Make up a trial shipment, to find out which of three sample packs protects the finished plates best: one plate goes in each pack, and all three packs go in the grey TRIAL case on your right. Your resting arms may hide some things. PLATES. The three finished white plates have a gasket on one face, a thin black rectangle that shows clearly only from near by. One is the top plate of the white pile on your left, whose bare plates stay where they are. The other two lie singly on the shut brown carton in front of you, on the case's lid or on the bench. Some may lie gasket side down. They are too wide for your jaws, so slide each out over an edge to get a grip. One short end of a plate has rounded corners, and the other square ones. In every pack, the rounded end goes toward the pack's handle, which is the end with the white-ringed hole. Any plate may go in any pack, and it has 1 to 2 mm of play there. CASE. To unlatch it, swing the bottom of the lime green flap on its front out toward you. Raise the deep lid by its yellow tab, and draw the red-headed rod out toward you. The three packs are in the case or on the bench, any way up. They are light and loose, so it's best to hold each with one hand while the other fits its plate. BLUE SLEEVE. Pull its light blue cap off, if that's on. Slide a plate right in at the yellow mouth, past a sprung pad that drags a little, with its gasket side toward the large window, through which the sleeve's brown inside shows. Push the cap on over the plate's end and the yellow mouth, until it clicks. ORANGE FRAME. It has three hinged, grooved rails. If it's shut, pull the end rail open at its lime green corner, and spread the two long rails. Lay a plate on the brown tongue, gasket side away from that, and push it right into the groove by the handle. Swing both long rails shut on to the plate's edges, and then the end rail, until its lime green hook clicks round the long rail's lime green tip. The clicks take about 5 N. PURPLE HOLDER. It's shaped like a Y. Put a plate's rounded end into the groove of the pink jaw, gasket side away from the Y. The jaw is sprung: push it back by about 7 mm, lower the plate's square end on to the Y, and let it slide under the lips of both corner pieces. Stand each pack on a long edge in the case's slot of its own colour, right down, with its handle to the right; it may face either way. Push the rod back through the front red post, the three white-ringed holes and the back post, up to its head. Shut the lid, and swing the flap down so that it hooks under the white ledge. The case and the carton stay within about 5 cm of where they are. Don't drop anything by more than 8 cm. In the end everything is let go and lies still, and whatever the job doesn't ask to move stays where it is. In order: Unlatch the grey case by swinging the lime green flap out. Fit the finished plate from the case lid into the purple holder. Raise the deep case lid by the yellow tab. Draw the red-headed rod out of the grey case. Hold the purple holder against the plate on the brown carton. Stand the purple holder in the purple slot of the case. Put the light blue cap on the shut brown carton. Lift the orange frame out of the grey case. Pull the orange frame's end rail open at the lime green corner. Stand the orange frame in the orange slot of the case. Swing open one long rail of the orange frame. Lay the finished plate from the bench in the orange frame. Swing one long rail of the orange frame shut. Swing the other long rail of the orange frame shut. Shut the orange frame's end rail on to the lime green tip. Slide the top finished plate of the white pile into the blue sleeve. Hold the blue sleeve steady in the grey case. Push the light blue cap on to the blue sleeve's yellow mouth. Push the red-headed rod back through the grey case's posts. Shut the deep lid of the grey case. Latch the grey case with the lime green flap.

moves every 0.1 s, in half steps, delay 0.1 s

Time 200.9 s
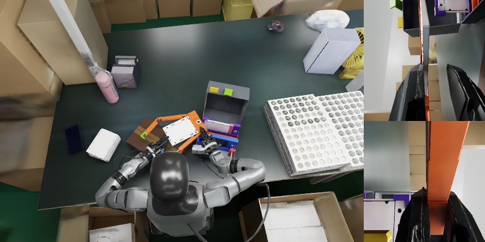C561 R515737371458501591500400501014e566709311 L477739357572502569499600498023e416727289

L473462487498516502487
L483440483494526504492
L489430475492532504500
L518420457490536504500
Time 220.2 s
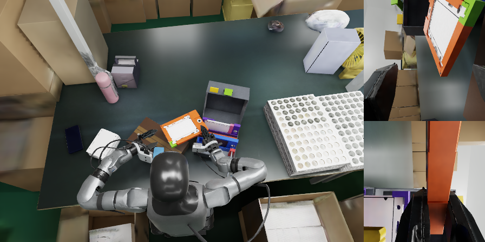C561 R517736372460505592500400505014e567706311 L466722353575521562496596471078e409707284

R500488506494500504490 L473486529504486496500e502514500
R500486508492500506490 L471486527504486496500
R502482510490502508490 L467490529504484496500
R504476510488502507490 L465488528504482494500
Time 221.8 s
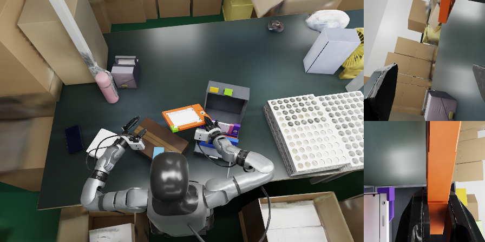C561 R520723377463528589513407535014e569692307 L450714366557500582524596484078e410713284

R512468507486502507490 L457494520506480492500
R514468507486504507490 L459494520506482494500
R516468505486504507490 L457496518504480494500
R518468503484504507490 L455498518504480492500
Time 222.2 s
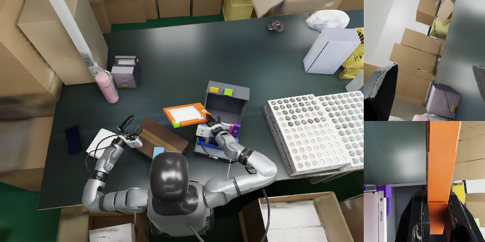C561 R522718377463535586516411543014e569688304 L445713368550494586531594489078e411715284

R518466501484504507490 L455496518504480492500
R518466501484504507490 L455498518504480490500
R518468501486504507490 L457496516506482492500e506518500
R520470499486504507490 L459496514506482492500
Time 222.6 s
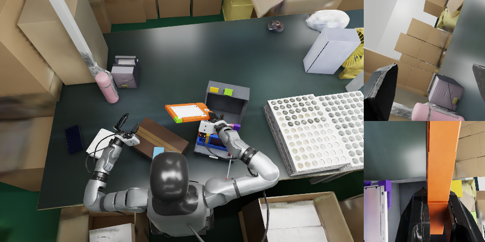C561 R524713376463543582519417552014e569685301 L439713371541489590539592494078e411718284

R522470497486504505490 L457496514506482494500
R524468497484504505490 L457498512504482494500
R524468495484504505490 L455500512504480494500
R526470497486506507490 L459498512504482494500
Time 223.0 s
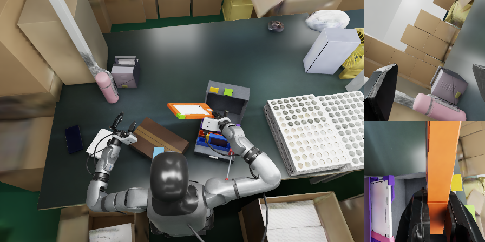C561 R527709375463550578521423560014e569683299 L434713373533484593546589499078e412721284

R528474493484506505490 L457500512504482492500
R528476491484504505490 L458502510506482492500
R530476491484504503490 L456504510504480492500
R533476489482504503490 L458504510504480492500
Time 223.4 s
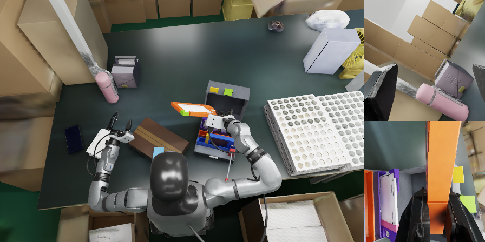C561 R531706372463558573523430567014e569681297 L428713374524479595552585506078e413723284

R526478491486504503490 L464502508504484494500
R530484491486506503490 L462504508504484492500
R533490489484506501490 L460506506502482492500
R535490490482506501490 L460506506502482490500
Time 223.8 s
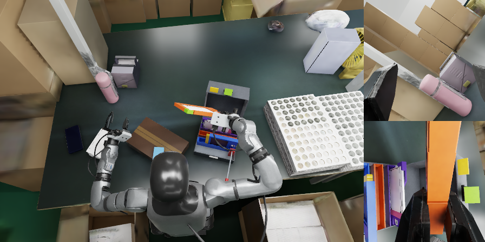C561 R535704369464565566524438575014e569681296 L423714375514475596557581513078e415725285

R535490490482506499490 L458508506502482490500
R530492493488506499490 L464504506504484492500
R528498493488504497490 L464506504502484492500
R528504493484504497490 L464506504502484492500
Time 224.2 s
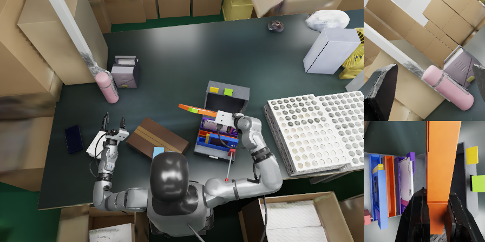C561 R539704367465573559524446580014e569681296 L417715376504473596562576519078e416728285

R532506493484504495490 L460510504502482490500
R532508491482504497490 L458508504504480490500
R526506495488504497490 L466506502502484494500
R524512497486504497490 L466506502502484494500
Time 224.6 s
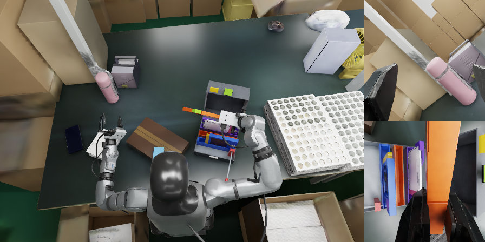C561 R544706364468579552523454585014e569681296 L412717377493471595566570526078e417730286

R524520497486504495490 L466506502502484492500
R526524497482504493490 L462510502502482490500
R528526497482504493490 L462510502500482490500
R524522499484504495490 L468506501500486494500
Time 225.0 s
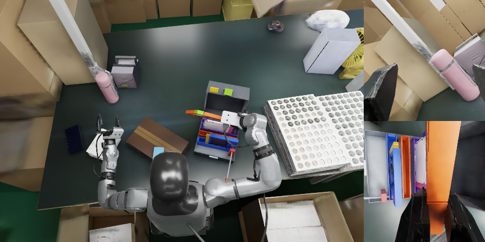C561 R547709363472585545522461589014e569681298 L407719378484470594569565532078e419732288

R524524501486506495490 L470506501500486494500e512512507
R520528501486504493490 L470508501502486494500e512514507
R522532501484504493490 L470508501500486492500
R522534501484506493490 L470508501500486494500
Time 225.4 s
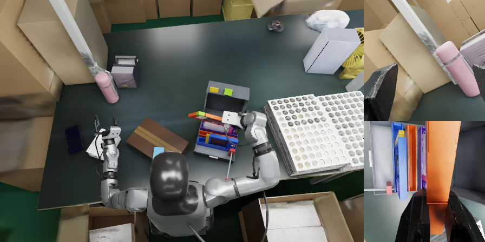C561 R549713363475589537521467592014e568682300 L403721378475471592572558538078e421734289

R524534503484506493490 L470508499500484492500
R518522501488504495490 L478506499500488496500
R518522503490504496490 L480506499498490496500
R516526505490504494490 L480506499500490496500
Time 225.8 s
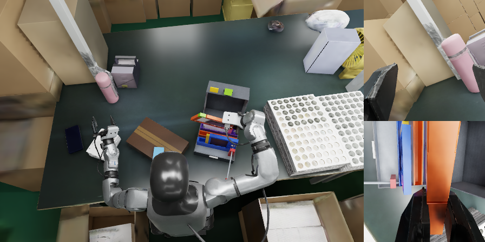C561 R552718363480593530521474594014e568684304 L399723378467472590573553543078e422735290

R516534505486504493490 L476508499500488494500
R516536505486506491490 L476510499498486494500
R520534505486506491490 L476508499498486494500
R518530505488506493490 L478508501498488494500
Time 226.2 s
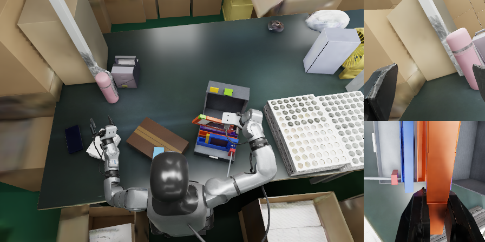C561 R553723363484596524520479596014e567685306 L396725378460474588573549548078e423736291

R518530505488506493490 L480508499498490494500
R516532507488506493490 L480508499498490494500
R516534507486506493490 L480508499498488494500
R516534507486506493490 L480508499498488494500
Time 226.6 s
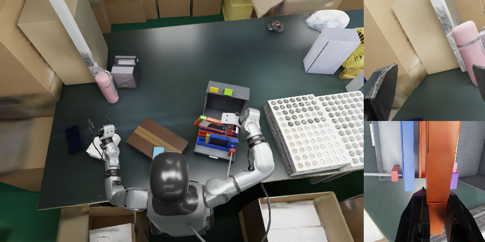C561 R555729364489598518521485597014e566687310 L393727378453477585574544552078e424736293

R516534507486504491490 L482510499498488494500
R516534507488504491490 L482508499498488494500
R516524505490506494490 L486504499498492496500
R516524503490506494490 L484508497498490494500
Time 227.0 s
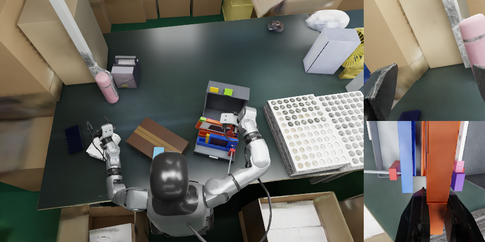C561 R556734365493599511521491597014e564689314 L390729378447480582573538557078e426737294

R514528505490504494490 L482512497496488492500
R514532507490504494490 L478514499497484488500
R514532507488506493490e483502521 L478514499497486488500
R514520503492506494490e487494515 L478520497495484486500
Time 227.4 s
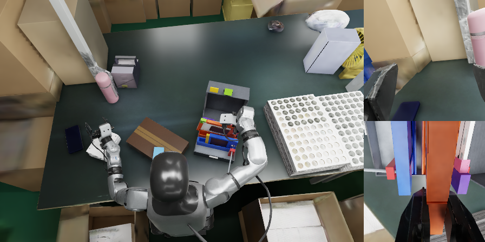C561 R558739366498600505522495597014e563691317 L387731378440485578572532561078e427737296

R508508502 L478522495495482484500
R504504498 L478522497493482482500
L478524495491480480500
R502496502 L480526493489480477500
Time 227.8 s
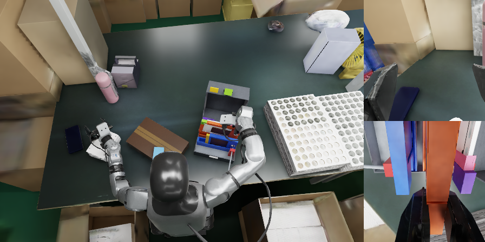C561 R559741366501600503523497597014e561691318 L383736377431495572569523568078e428738298

L486522493491482482500
L490522496489482481500
L492522496487482479500
L494518496489486483500
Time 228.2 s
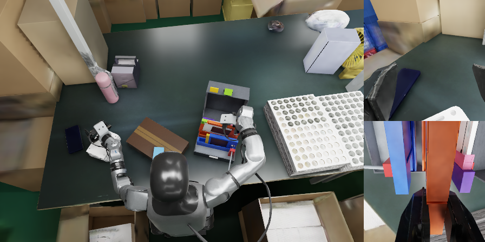C561 R559741367500600503524497597014e561690318 L381741376424510564564515575078e430737302

Re496486500 L496522494485486483500
Re496486500 L500520494485486483500
R502506496 L502518494485486483500
R504508496 L504516494485488485500
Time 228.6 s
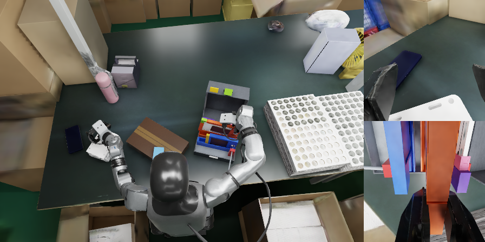C561 R559740367500600503523497597014e561689319 L381745375421525556559510580078e431736305

L506514496485490487500
L506512494482490489500
L506510494484492491500
L504502496488494497500
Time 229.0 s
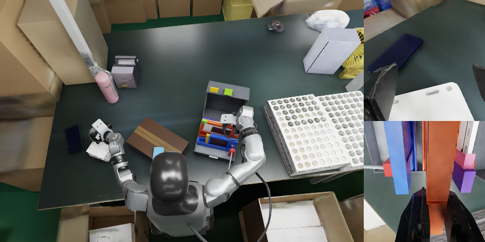C561 R560741366500600503524497597014e561689319 L382749374421538548555509583078e433735309

L504500498490496500500
L506498500490496500500
L506498500488496497500
Re496488500 L506498498488496499500
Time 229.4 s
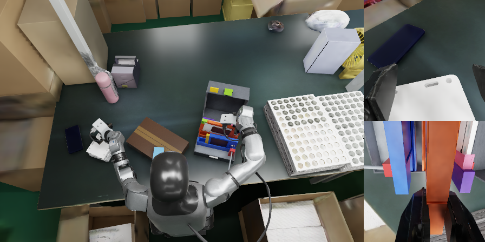C561 R559741367500600503524497597014e561689319 L383751374422545543553510585078e434734311

Re496486500 L506498496488496499500
L506498498490498500500
R504506494 L506496500490498500500
L502494500490498502500
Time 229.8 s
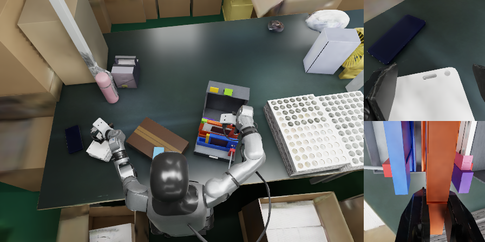C561 R559741367500600503524497597014e560687319 L385753373423551539551511586078e434733312

L504494500490498502500
L504494498490498502500
L504494498490498500500
L506494500488498499500
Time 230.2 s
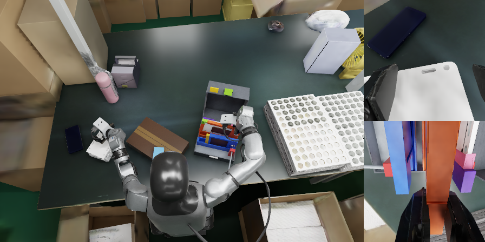C561 R560741366500600503524497597014e560687319 L386754373425556535549512586078e435731314

L506494500488496499500e511486519
L504494498490498502500
L498490498492500508500
L490484498494500510500
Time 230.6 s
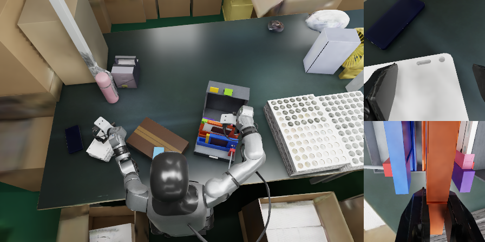C561 R559741366500600503524497597014e560687319 L388756373427561532548512587078e436730317

L494484502496502510500
L494482502496502510500
L494480502497502512500
L496484502498502508500
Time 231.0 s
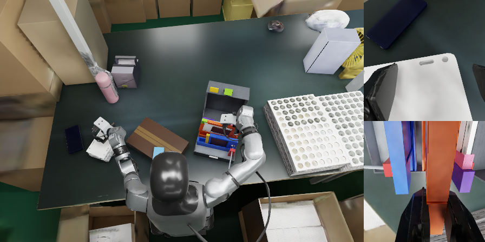C561 R559741367500600503524497597014e560687319 L387756373427561531548514587078e436729317

L496486502500500506500
L498496500
L498498498
L498498500
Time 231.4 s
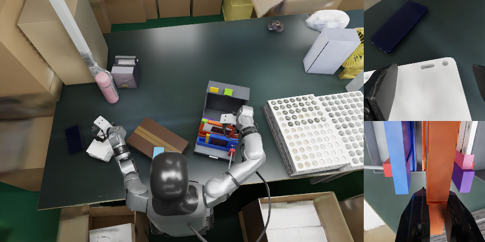C561 R559741367500600503524497597014e560687319 L387754373425559531548516586078e436729317

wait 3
R502508500 L498510498
R506516500502502502490 L496520498
R506524498 L496524498
R504526498 L498526496498502502500
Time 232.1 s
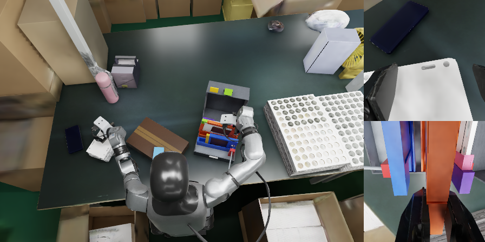C561 R560742367500600504524496597014e561687319 L386755373425559531547515587078e436730317

R502524500 L500520496
R500524500 L502516498
R504518498 L504512500
R510512496 L504512498
